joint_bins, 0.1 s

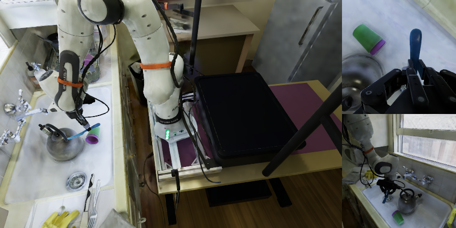R joints -28 17 16 -143 -6 150 -44, 410 -73 231, -17 7 -98, -59 80 16, 15. Camera 81 607 1058, -11 -64 -76, -99 17 0

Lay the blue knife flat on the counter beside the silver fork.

133 124 130 125 126 128 131 2
